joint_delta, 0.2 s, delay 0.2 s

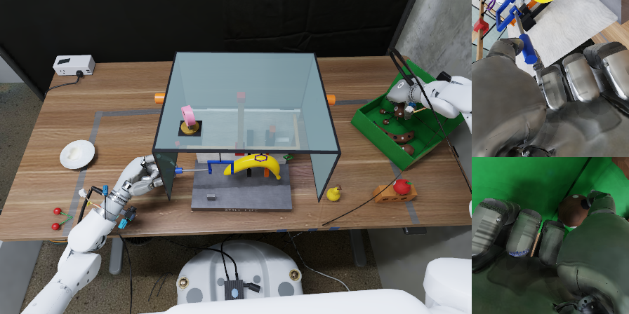R joints -15 -58 -34 -59 -76 36 16, 639 -569 90, 10 -65 -75, -98 -20 5, 43, tips -65 -139 231, -64 -194 231, -28 -145 132, -7 -147 129, 13 -153 122. L joints 66 47 24 -78 -39 -52 -24, 417 168 171, -8 -100 -5, 99 -8 -10, 11, tips -62 157 215, -64 178 217, -33 152 123, -12 153 120, 8 160 113. Camera 33 31 868, 51 -3 -86, -7 -100 0

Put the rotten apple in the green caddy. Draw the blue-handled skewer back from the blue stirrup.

R497514488522484485477457i500500500r500500500 L500500500500500500500495t500500500i500500500r500500500
